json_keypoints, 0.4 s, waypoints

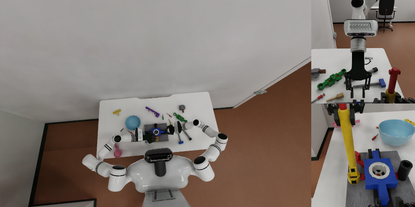R 289 -102 105, 1 70 -71, 100 -1 0, 30. L 223 7 219, 0 -87 -50, -100 0 -1, 17. Camera 74 11 1396, 36 -2 -93, -10 -100 -1
{"right": {"points": [287.6, -185.7, 190.2, 263.9, -101.2, 104.6, 314.0, -101.8, 104.8]}, "left": {"points": [223.1, 111.3, 278.8, 204.7, 7.5, 218.5, 242.2, 7.4, 218.8]}}

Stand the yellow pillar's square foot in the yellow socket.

{"right": {"points": [287.5, -185.6, 190.2, 263.7, -101.1, 104.6, 314.0, -101.7, 104.8]}, "left": {"points": [222.4, 111.0, 270.0, 212.6, 7.1, 209.9, 232.6, 7.1, 210.0]}}
